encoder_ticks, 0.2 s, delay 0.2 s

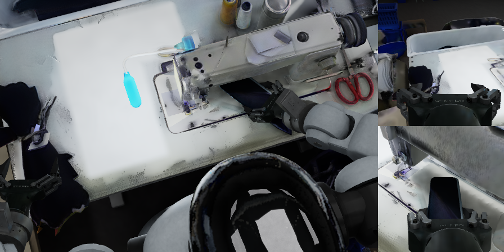R joints -80 29 -8 117 38 -26 14, 347 -205 47, 58 28 -76, 57 -81 13, 74. L joints 128 -71 -73 -135 -27 32 32, 301 340 232, 77 -22 -60, -27 -96 1, 102. Camera 12 68 1359, 22 -7 -97, -28 -96 0
1132,2376,1956,3374,2481,1751,2203,74,3506,1242,1212,510,1740,2407,2407,102

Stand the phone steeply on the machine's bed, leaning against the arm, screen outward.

1145,2287,1899,3447,2366,1709,2196,58,3506,1242,1212,510,1740,2407,2407,102
